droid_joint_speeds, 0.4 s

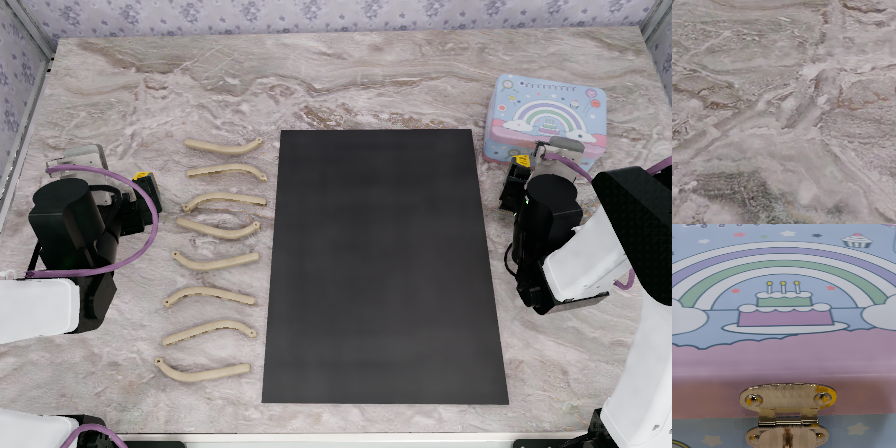R joints 11 118 28 73 26 8, 424 -300 44, 92 -28 -27, -29 -96 1, 34. L joints 2 89 21 44 -13 -3, 375 351 81, 87 25 -42, 25 -97 -7, 93. Camera 1 -1 704, 44 2 -90, 0 -100 -2

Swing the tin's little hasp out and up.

[-0.03, 0.02, 0.03, 0.00, -0.05, -0.01, 0.69, 0.00, 0.00, 0.00, 0.00, 0.00, 0.00, 0.00]
